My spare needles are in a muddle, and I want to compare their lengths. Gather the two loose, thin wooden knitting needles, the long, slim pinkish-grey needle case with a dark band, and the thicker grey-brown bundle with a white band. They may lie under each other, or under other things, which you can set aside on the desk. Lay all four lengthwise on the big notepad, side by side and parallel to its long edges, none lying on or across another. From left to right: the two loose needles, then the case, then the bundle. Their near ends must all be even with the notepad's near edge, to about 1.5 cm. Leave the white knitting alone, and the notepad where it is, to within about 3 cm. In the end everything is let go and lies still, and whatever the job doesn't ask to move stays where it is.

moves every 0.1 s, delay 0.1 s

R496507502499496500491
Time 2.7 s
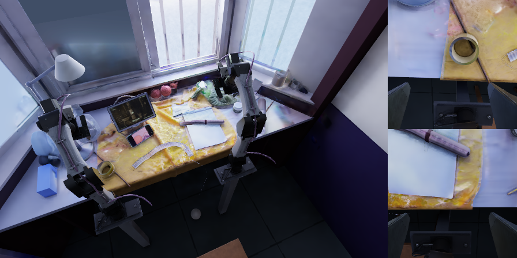C553 R544697458483589543593500536087 L367698390481588544592500540087

R493515503499491499491
R485529507498481498486
R477539509498472498490
R469550510498463498485
R465558511497457498490
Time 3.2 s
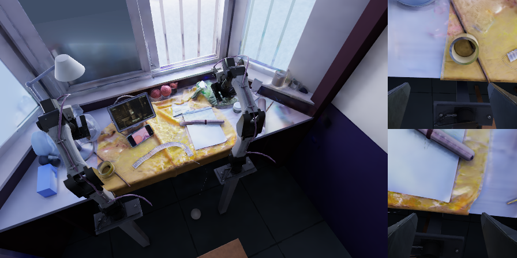C553 R540708461479591537586499551067 L367698390481588544592500540087

R463563512497453497495
R462565512497451496500
R462563512499450496500
R462563512500450496500
R466556511500455497500
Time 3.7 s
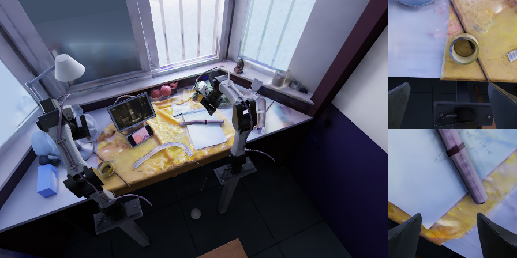C553 R526736467471594515545499589060 L367698390481588544592500540087

R470549509501459498500
R477534508502469500500
R482523506502476501500
R487511503501485502500
R490505502501491502500
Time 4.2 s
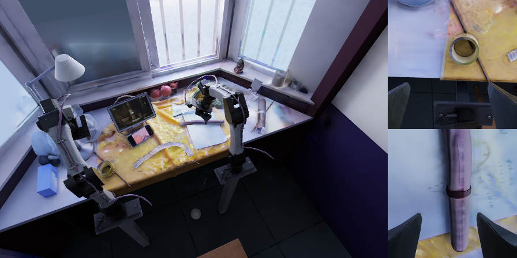C553 R518753471472596502505500600060 L367698390481588544592500540087

R491501502501494503500
R492500502501496503500
R492500501501497503500
R492500501501497503500
R493500500500498502500
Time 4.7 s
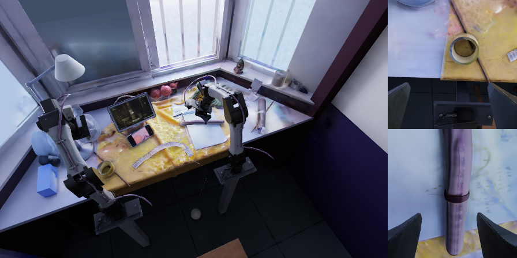C553 R517754471472596501500499600060 L367698390481588544592500540087

R496501499
R498501500
hold
hold
hold
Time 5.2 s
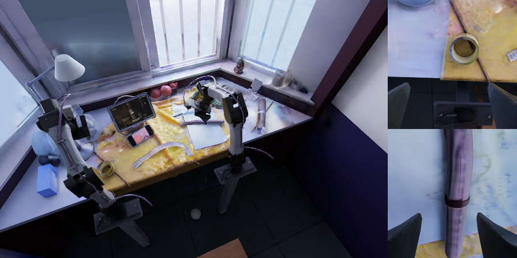C553 R516754471470595501499499600060 L367698390481588544592500540087

R497506505 L501505499
R495513509 L503510498501499500500
R491525508 L506520495504498500500
R488532504 L510524490507497501500
R491529498 L515533485509496501500
R496526493497503499500 L518542485510495500500
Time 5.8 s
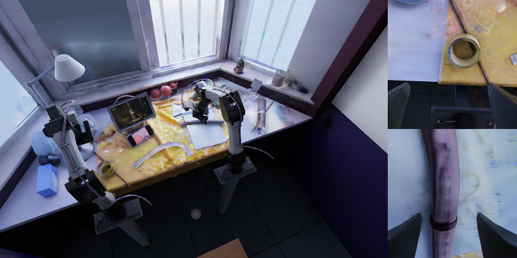C553 R512762475469595503497496600060 L368708389480587545591499541087

R500515495498504499500 L521551484510494499500
R502507496498504499500 L522556484510493498500
R502502496498503499500 L524561484511493498500
R502501497498503499500 L524564484511493498500
R502502497498502499500 L522560484510493498500
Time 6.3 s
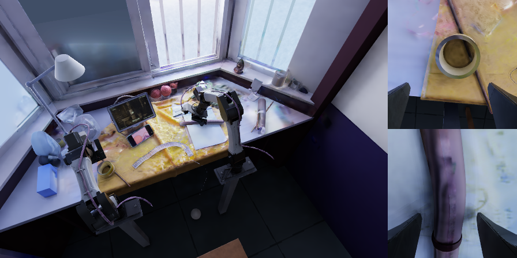C553 R511767474469595502497497600060 L375734382475579555588495548087

R502502497498502499500 L519554486509492498500
R502501497 L513537491507493499500
R502500498 L508524494506494499500
R502500498499501499460 L502509499504496500500
R501501499500501499460 L500502500503497500500
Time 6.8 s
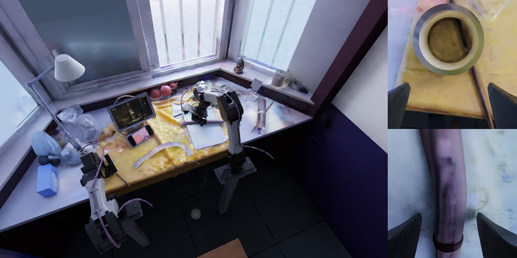C553 R511767474469595501499498600051 L382753376473575561584488552087

R501500500500500500460 L499497502503498501500
R501500499500500500460 L499497502
R500494501502500500460 L499497502
R499488503504500501460 L499496503
R499477504507500503490 L499497502
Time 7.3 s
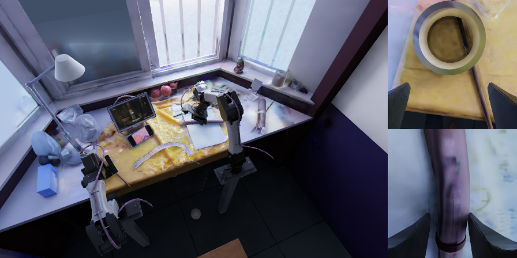C553 R511767473470595501499499600040 L382754376472574561584488554087

R498467506509500504490 L499498501
R497463507511500505490
R496463508511500505490
R498472506508500504490
R498480505506500503490
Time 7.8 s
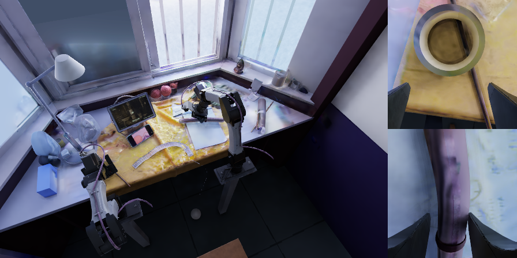C553 R511761474467594506500493600040 L382753377471573562583487554087

R499484504505500502490
R499484504505500502490
R499484504505500502490
R499484504505500502490
R499486504504500502490
R499491503503500501490
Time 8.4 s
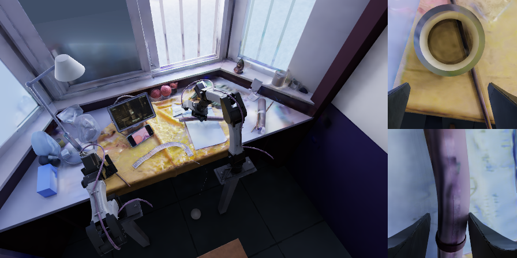C553 R510758475466593509500490600040 L382753377471573562583487554087

R500496502
R500498502
R500499501
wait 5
R500499499500504500490 L499505504
R500499498499509500490 L497511508
R501499494498519501490 L496517509
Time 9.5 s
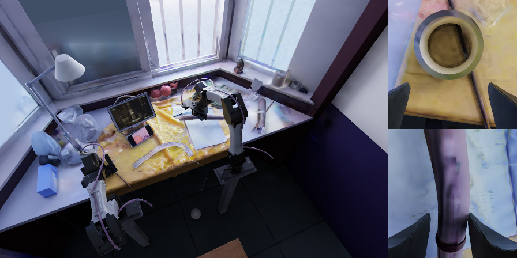C553 R510756475465593511501489599040 L381752378470571564584487553087

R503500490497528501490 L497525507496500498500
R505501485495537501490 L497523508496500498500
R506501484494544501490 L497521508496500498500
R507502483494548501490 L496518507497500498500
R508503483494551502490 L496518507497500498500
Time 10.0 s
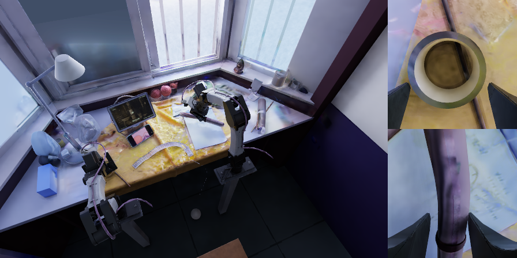C553 R511755471470593522537490592040 L378759384470571564584487553087

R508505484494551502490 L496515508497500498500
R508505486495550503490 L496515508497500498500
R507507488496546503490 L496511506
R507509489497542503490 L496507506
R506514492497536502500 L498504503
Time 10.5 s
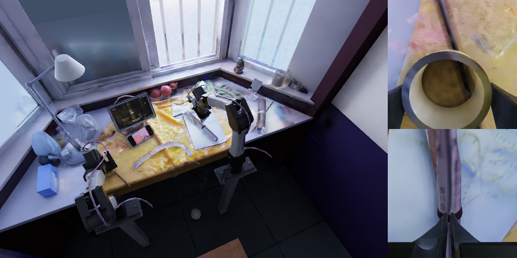C553 R513755464482593531582497557001 L376763388471573562584488553087

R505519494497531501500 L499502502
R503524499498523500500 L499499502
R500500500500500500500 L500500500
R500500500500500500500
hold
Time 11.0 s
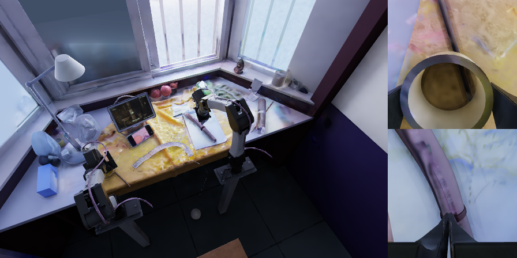C553 R513757463488593535594500533000 L376764389471573562584488553087

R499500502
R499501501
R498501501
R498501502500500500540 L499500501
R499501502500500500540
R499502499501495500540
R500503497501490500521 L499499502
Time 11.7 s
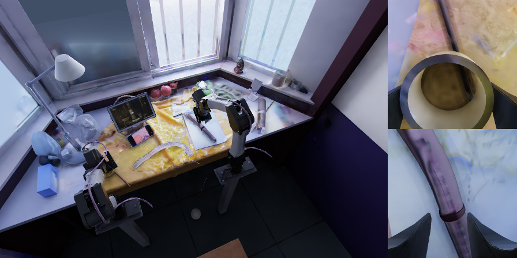C553 R513757463487593535594500534042 L376765389472574561584488554087

R501505493501484500514 L499499502500500500460
R503508490501479499500 L499499502500500500460
R502510491501477498500 L499498502501500501460
R502511494501476498500 L499497502501500501460
R500517498500481498500 L498492503503500502460
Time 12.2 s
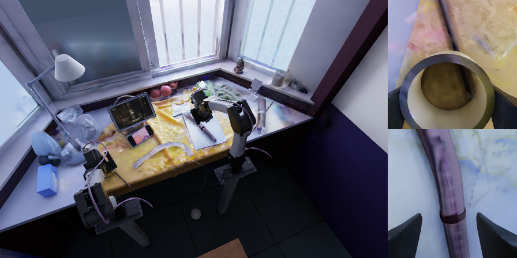C553 R512757462480591536586499551059 L376765389472574561584488554083

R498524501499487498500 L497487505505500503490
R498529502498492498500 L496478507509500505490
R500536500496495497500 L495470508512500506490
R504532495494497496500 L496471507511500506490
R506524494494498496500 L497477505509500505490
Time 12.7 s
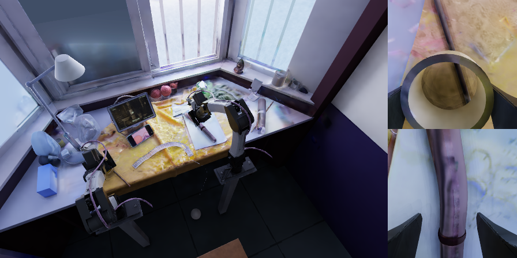C553 R509762465474589537579498561059 L375759390469568567584487553082

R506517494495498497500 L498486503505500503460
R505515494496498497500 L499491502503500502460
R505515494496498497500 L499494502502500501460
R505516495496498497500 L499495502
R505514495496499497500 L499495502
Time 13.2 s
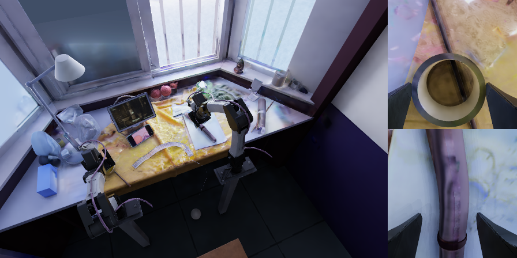C553 R509764465475590535579498562059 L375756391467564570584487552082

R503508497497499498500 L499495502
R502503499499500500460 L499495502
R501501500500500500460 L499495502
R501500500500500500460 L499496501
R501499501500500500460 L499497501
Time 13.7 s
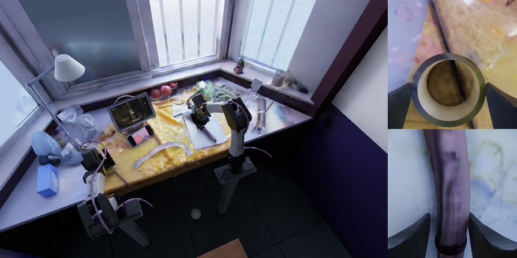C553 R510767463476591532578498563040 L375755391467563570584487552082

R500493502502500501460 L499497501
R499487504504500502460 L499498501
R498476505507500504490
R497465507510500506490
R496462508510501507490
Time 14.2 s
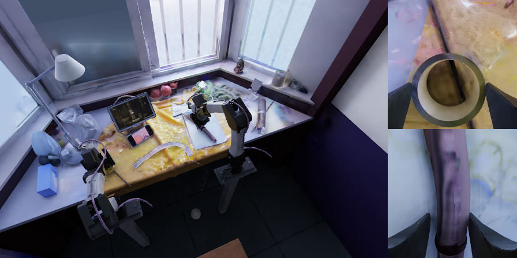C553 R510766464475591533577498563040 L374755391467563571584487552082

R496466507509501506490
R497477505506501504490
R498483504505500503490
R498485503504500503490
R498485503504500503490
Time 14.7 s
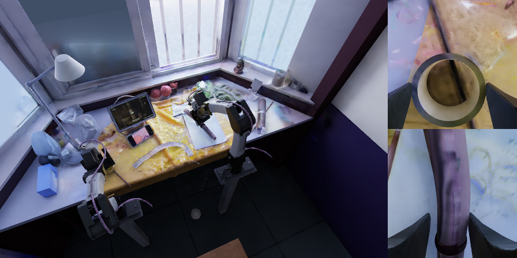C553 R510760465471588539578497563040 L374754391466562571584487552082

R498486503504501503490
R498486503504501502490
R498489502503501502490
R499493502
R499497501
R499498501
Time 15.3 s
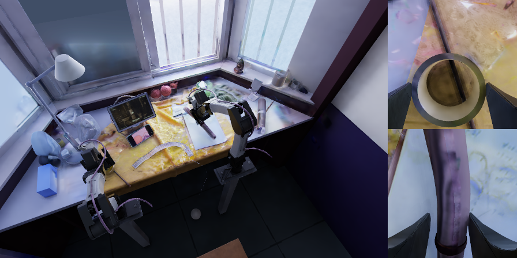C553 R509757465470586541578497563040 L374754391467562571584486552082

R499498501
R499498501
R499498501
R499498501
R499498501
R499498501
R499498501
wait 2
R501497499499505499490 L500503500499500500490
R503496497497509498490 L500506500498500499490
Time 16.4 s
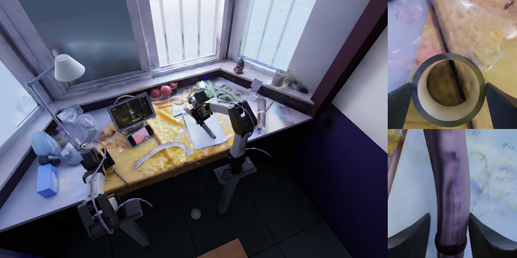C553 R509757465470586541578498562040 L374754391467562571584486552082

R508496495494519497490 L501507500
R509496493494527497490 L501506500498500499490
R508505494494529498490 L501505501498500499514
R507514496496529499490 L501505500498500499507
R504523502497522499490 L501509500497500499506
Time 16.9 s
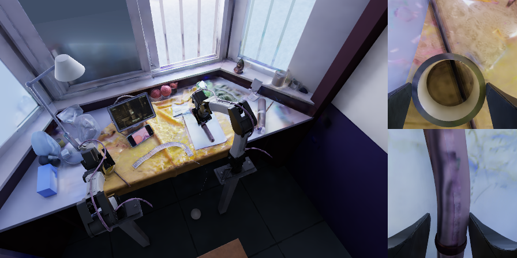C553 R513756462483590540591499541040 L374756392467564569584487552084

R502533504497515498490 L502513500496500498500
R502537503496508497490 L503519500494501497500
R505537497495504495490 L503523500493501496500
R507529493495502495490 L504521500493501497500
R507523492495502495490 L504519499494501497500
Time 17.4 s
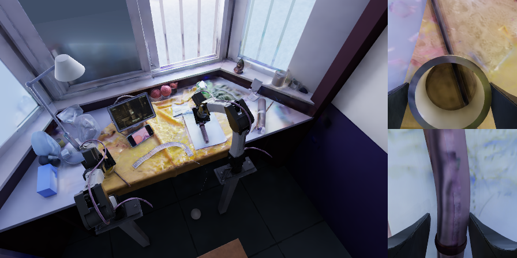C553 R511761465487589543596502526040 L374761392469569566584487553087

R507520492496501496490 L504511499496501498500
R507520493496501496490 L503506499
R507520492496500495490 L503504499
R507520492495500495490 L504506498
R506517493496500496490 L505507497
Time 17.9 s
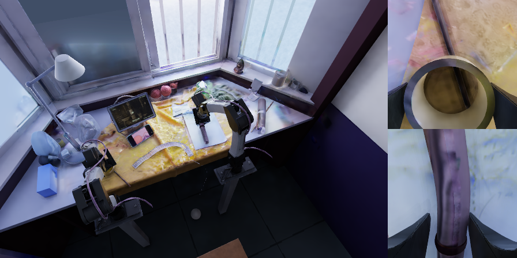C553 R512763464488590542597501525040 L374763393470571564584487553087

R503509496498500498490 L505506497
R501503498 L505506497498501499460
L504507497498501499460
L504506497498501499460
L504506497498500499460
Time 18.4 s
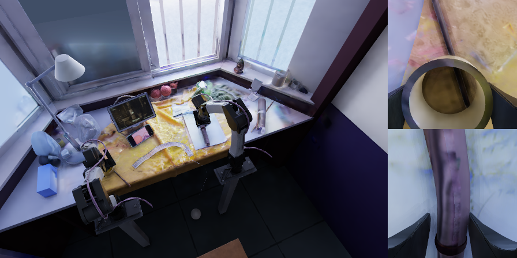C553 R513766463491591540597499525040 L374763393470571564584487553082

L504506497498500499460
L503506497
L503506497
L503506497
L503505497
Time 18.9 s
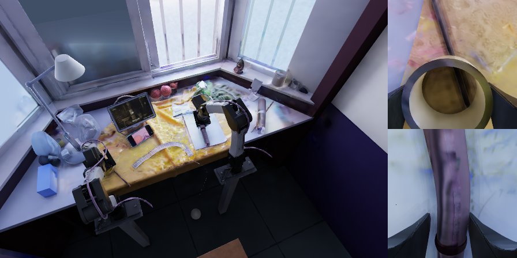C553 R513766463491591540597499525040 L374764393470571564584487553082

L503505497
L503505497
L503505497
L502505497
L502505497
L502504497
L502504497
L502504497
L502504497
L502504497
L502504497
L502504497
R500500500500500500514 L503496500502500500490
R500500500500500500512 L504489503504500502490
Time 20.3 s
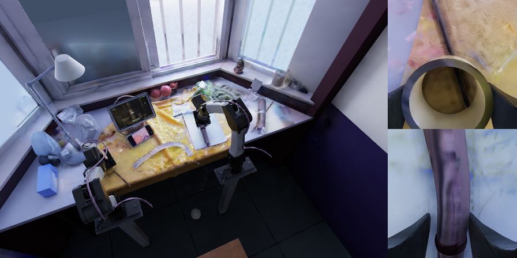C553 R513766463491591540597499525040 L374764393470571564584488553082

R498491502502500501511 L497484501503498502490
R496483504505500503500 L487478498501495503490
R492463507507500505500 L467478491499491505490
R489444509510501506500 L450477487498489507490
R506438515510503506500 L439479484498489509490
